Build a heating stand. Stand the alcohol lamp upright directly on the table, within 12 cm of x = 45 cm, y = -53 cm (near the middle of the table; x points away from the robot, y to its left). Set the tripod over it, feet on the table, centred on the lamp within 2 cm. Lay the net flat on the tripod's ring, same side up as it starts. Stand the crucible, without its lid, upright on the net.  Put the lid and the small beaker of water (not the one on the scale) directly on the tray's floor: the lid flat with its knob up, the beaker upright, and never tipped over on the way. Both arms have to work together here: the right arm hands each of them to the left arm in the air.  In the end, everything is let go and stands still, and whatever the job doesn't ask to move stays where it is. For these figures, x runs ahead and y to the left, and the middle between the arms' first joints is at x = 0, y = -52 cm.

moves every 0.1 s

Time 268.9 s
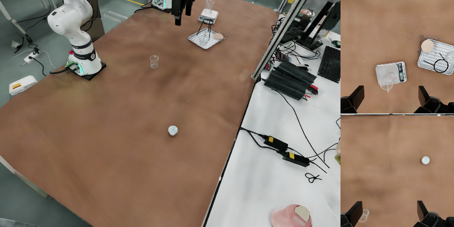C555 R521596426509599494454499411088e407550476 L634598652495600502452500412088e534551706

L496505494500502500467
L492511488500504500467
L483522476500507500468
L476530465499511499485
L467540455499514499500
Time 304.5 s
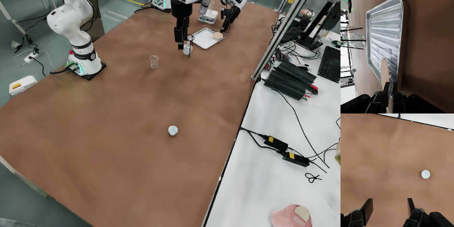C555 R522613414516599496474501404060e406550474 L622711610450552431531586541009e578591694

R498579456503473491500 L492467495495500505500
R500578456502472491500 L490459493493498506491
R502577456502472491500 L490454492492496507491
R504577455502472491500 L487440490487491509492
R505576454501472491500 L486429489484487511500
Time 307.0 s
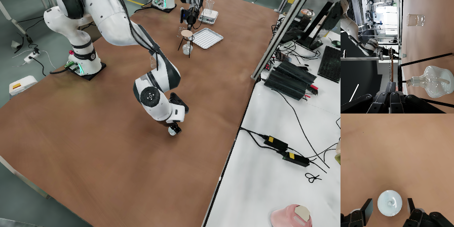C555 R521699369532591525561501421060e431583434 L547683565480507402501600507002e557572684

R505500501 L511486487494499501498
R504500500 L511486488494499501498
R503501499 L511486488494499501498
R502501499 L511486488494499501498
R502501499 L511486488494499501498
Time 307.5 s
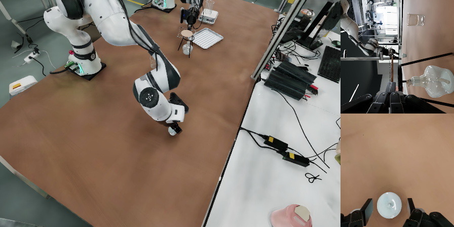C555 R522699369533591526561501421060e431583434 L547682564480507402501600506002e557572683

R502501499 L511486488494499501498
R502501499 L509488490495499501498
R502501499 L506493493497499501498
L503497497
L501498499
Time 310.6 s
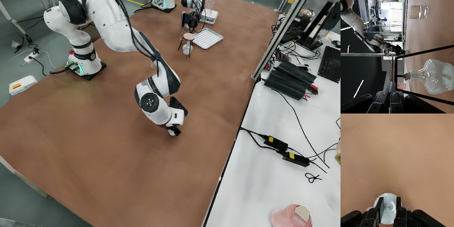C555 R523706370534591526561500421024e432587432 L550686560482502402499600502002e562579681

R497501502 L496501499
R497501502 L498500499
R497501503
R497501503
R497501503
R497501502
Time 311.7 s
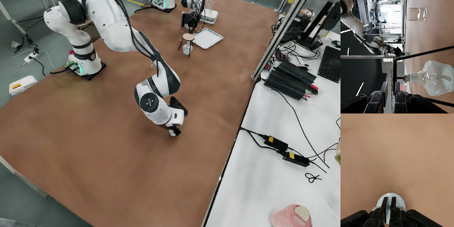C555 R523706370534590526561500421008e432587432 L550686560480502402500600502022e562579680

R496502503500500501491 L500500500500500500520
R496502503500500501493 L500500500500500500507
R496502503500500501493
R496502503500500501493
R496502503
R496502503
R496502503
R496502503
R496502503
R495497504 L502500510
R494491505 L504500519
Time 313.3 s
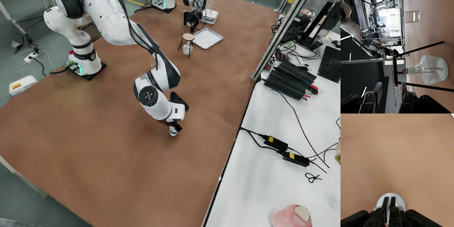C555 R524699370536590525561498421007e431583434 L553686569478502403506600500036e563576685

R492455564501499503493 L498439520508512463500
R489468585502499504493 L492442511508514460500
R488477594501500504493 L486448505508516459500
R488481595500501503493 L479462495506518460500
R487481592500501503493 L476475487504519462500
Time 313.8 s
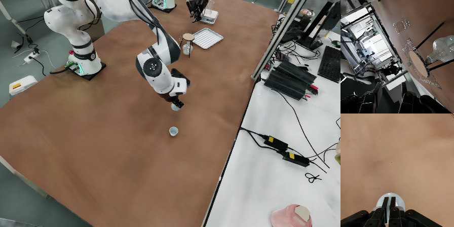C555 R524688400534590528566499425007e425567449 L550665569461522410555583497036e540557692

R486480590 L475487476501521464500
R487479587500502502493 L475495466499523465500
R488478586500502501493 L476500459498524466500
R488478585499501501493 L477503454498524467500
R489478585 L478505450497523468540
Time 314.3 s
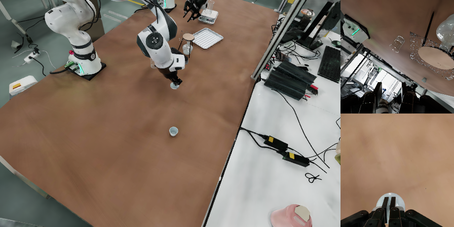C555 R522684433532590529568500427007e418556464 L537661558447542426581552471036e535556688

R490478585499502501493 L479505448496523469540
R491478585500502501493 L479504447496524469539
R492478584 L480503447495524469526
R493478583500501501493 L482502447495522470513
R493477583 L483501448496520472500
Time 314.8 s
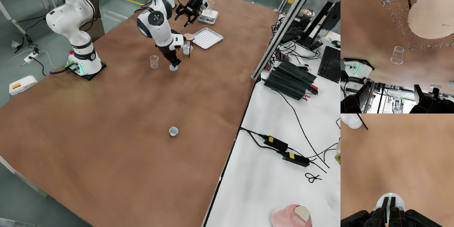C555 R521681463531591530570500428007e412551476 L526662543444560443579518442076e535562678

R494477583 L489500457497514479500
R495477583500502500493 L494498464497509485500
R495478583500501500493 L502499476498503491500
R496478583 L508499485499499496500
R496478582500501500493 L510498490500497498500
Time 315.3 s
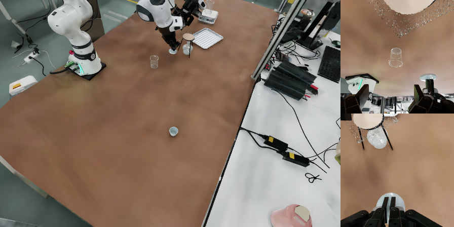C555 R519676496529591530572500430007e406549486 L520663533447569450569501428076e533566670

R497479581 L510497493500496499500
R497480571 L508496493500496500500
R498482560499501500493 L507496493500496500500
R499484541 L506496493500496500500
R501486527 L506496493500496500500
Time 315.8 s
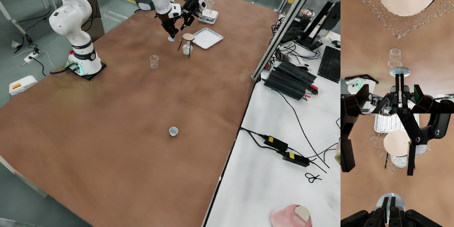C555 R517673525529590531573500431007e403549491 L521663533448569450569501428076e534566670

R503487513 L506496493500496500500
R505488506 L506496493500496500500
R505488503 L506496493500496500500
R505488503 L506497494500497500500
R505488503 L504499496
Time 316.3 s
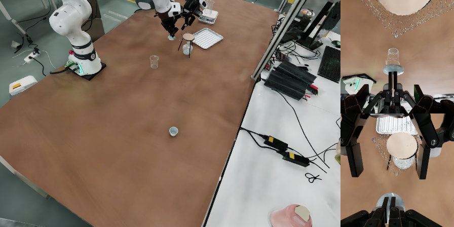C555 R517672526529591531573500431007e403549491 L522662532449569449571501430076e534566670

R505488503 L502500497
R505488503 L501501498
R504489503 L501501499
R502492502
R499496501
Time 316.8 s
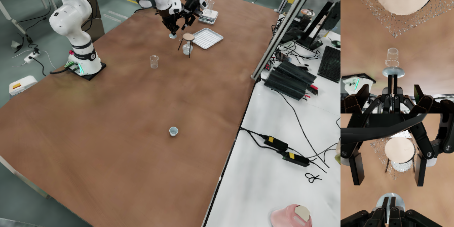C555 R519669527531590530572499430007e402548492 L523662532449569449571501430076e534567670

R498499500
R498501499
R498502499
R498502499
R498502499
R498502499
R498502499
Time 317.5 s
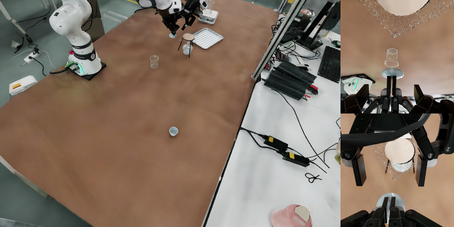C555 R519669527531590530571499430007e402548492 L523662532449569449571501430076e534567670

R498501499
hold
hold
hold
L495506497
L491513494
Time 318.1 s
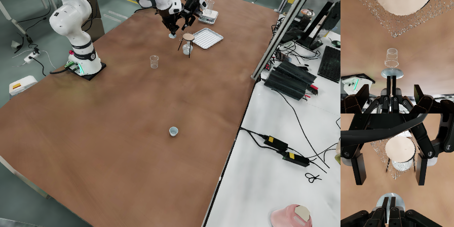C555 R518669527530591530571500430007e402548492 L522663531450570449572501430076e534567669

L487519491
L485521489
L488516489
L491512489
L494508490
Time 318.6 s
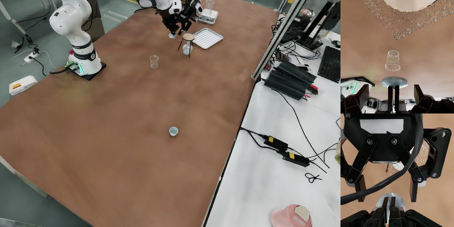C555 R518669527530591530571500430007e402548492 L518670529450570449572501430076e534570665

L495506491
L495506492
L497504494
L497504495
L497504495
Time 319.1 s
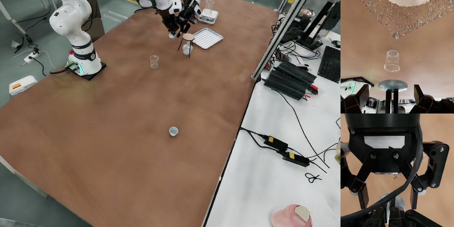C555 R518669527530591530571500430007e402548492 L516672526450570449572501430076e534573663

L496505494
L496504495
L497503496
L499501497
L500500498
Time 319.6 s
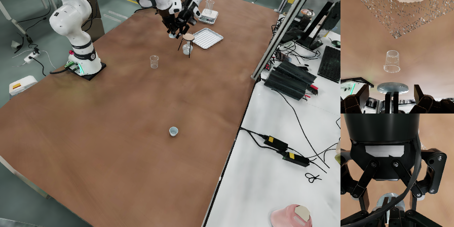C555 R518669527530591530571500430007e402548492 L515674525449570449572501430076e534574662

hold
hold
hold
L500499499499500500460
L500500499499500500460
L500500500500500500460
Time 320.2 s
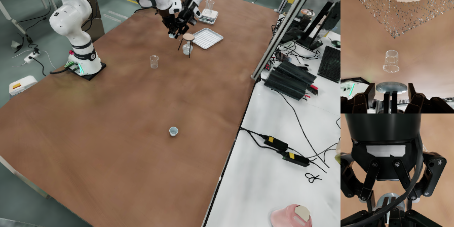C555 R518669527530591530571500430007e402548492 L515673525450570449572501430058e534574662

L500500500500500500460
L499500500500500500460
L499500500500500500460
L499500500500500500460
hold
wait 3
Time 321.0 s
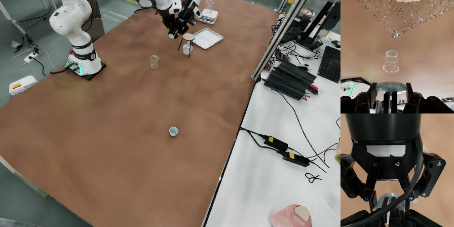C555 R518669527529591530571500430007e402548492 L515673525450570449572500430051e534574662

R500500500500500500514
R500500500500500500507
R500500500500500500507
hold
hold
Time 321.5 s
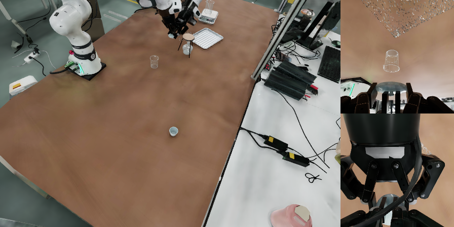C555 R518669527529591530571500430014e402548492 L515673525450570449572500430051e534574662

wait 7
R497492497
R494483494
R487475487 L509500508
R480470480500499499500 L516501515
R465491470500496499500 L527502529
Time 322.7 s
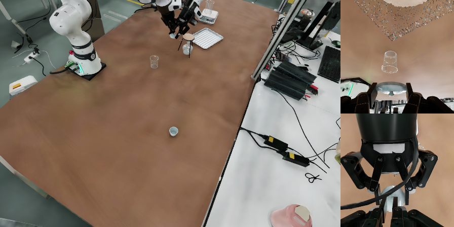C555 R516663524528591530572501430014e396547493 L518674525451570448573501431051e535574663

R451514461501494498500 L534502541
R441537455501492498500 L540500555
R437550452500491499500 L543495565499503501490
R446555459499492499500 L548492573499503501490
R457556466499494498500 L551491579499503501490
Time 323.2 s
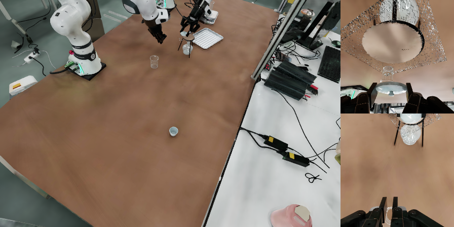C555 R496676509524591534577503437014e387547492 L538677541451570448573501432051e541569671

R474554478499496497540 L553491581
R486553486499497497540 L553492581
R496546492498498498540 L553494580
R501540495498498499540 L552496578
R503529496498499499540 L542506567
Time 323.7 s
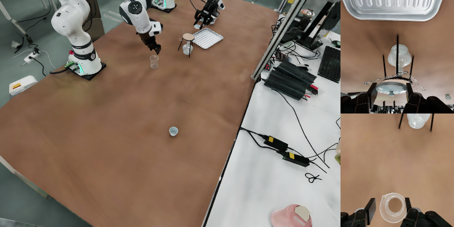C555 R489690505525591535579502439057e395547490 L563678568451571449572501431051e545563684

R506518496499499499535 L533515557
R507511496499500498522 L519527543
R506508495499500498510 L510535533498502501490
R505507495 L502543522498502501490
R504508495 L500549514497502501490
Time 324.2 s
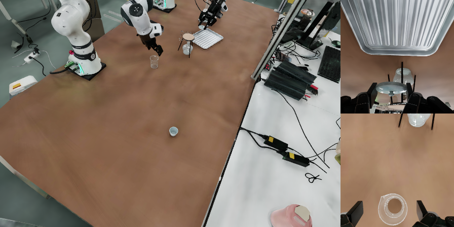C555 R490692505524591535579502439086e398547490 L573690584450571450572502431051e550564687

R504508495 L500553509497501501490
R503508496 L501555507497500501490
R503508496 L503548504496500501490
R503508496 L504541502496500500490
R503508496 L505527498496499500490
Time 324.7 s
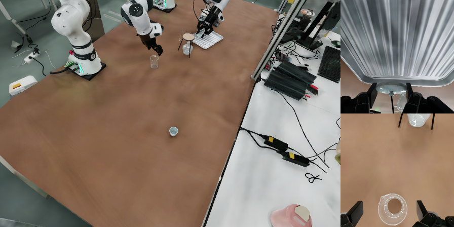C555 R490692505525590535579502439086e398547490 L572709588449571451571503430051e558573683

R503508495 L504517496496499500490
R503508496 L503510496496499500490
R503507497 L502508496496500499490
R503505498 L502508497496500499490
R503504498 L501509497496499500490
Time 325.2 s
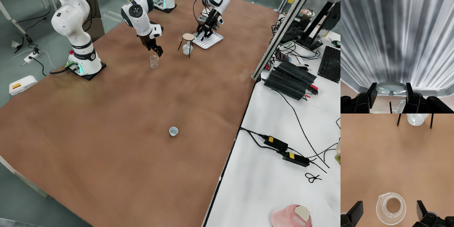C555 R490693504525591534579501439086e399548489 L573714588449571451571503430051e561577681

R502504498 L501507497496499500490
R502504498 L501504498497499500490
R502504498 L501501498497500499490
R502504498 L501499498497500499490
R502504498 L501499498497500499490
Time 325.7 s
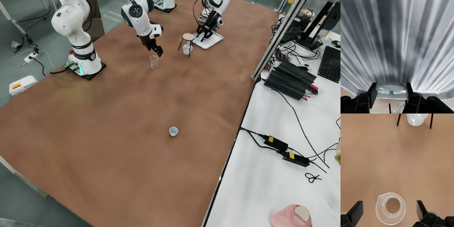C555 R490693504525590534579501439086e399548489 L573716587449570451571503430051e562578681

R502503499 L500500499497500499490
R502503500 L500500499497500499490
L500500499497500500490
L500500499497500500490
L500500499497500500490
